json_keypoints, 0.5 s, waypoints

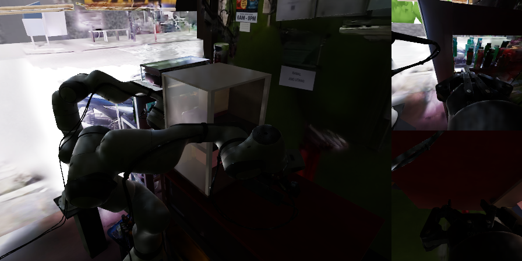R 348 -657 96, 50 0 -87, 2 100 1, 87. L 453 203 73, 30 93 -21, 95 -31 0, 0. Camera -330 -889 677, 64 61 -46, 69 -72 0
{"right": {"points": [288.3, -656.8, 199.7, 347.3, -710.6, 95.3, 349.1, -603.3, 96.2]}, "left": {"points": [416.7, 91.1, 97.2, 462.7, 199.7, 72.6, 443.6, 205.9, 72.5]}}

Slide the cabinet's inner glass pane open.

{"left": {"points": [421.7, 107.4, 108.5, 470.2, 214.3, 81.9, 451.1, 221.1, 81.9]}}
